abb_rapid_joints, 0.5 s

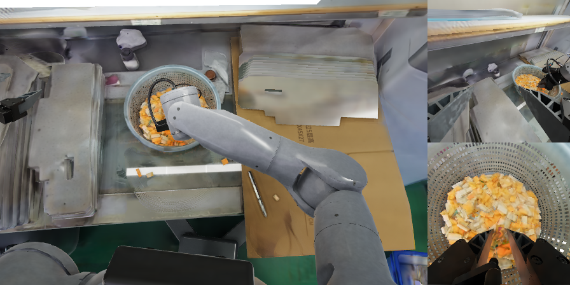R joints 140 81 -166 -87 116 42 -75, 412 103 53, 31 14 -94, 42 -91 0, 23. L joints 152 -36 -161 -118 -57 41 -37, 357 407 294, 77 -30 -57, -36 -93 0, 83. Camera 95 -22 824, 33 4 -94, 11 -99 0
T_ROB_R: MoveAbsJ [140.2,80.7,-165.9,-87.1,116.0,41.6,-75.3], vmax, fine, tool0;
T_ROB_R: g_MoveTo 23.4;
T_ROB_L: MoveAbsJ [152.4,-36.2,-161.0,-118.5,-57.2,40.5,-36.9], vmax, fine, tool0;
T_ROB_L: g_MoveTo 82.6;

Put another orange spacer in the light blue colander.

T_ROB_R: MoveAbsJ [144.2,68.5,-162.6,-109.6,133.4,40.1,-89.7], vmax, fine, tool0;
T_ROB_R: g_MoveTo 28.5;
